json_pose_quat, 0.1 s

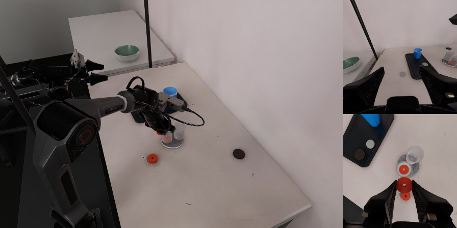R 322 -78 102, 28 19 -94, 55 -84 -1, 36. L 184 294 165, 97 0 -26, 0 -100 -1, 94. Camera 142 -600 702, 29 67 -69, 92 -39 0
{"right": {"position": [0.322, -0.078, 0.102], "rotation": [0.054, -0.944, -0.281, -0.166], "gripper": 0.036}, "left": {"position": [0.184, 0.294, 0.165], "rotation": [0.001, -0.793, 0.003, -0.610], "gripper": 0.094}}

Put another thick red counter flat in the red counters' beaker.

{"right": {"position": [0.322, -0.079, 0.105], "rotation": [0.055, -0.943, -0.280, -0.172], "gripper": 0.022}, "left": {"rotation": [0.000, -0.793, 0.003, -0.610]}}
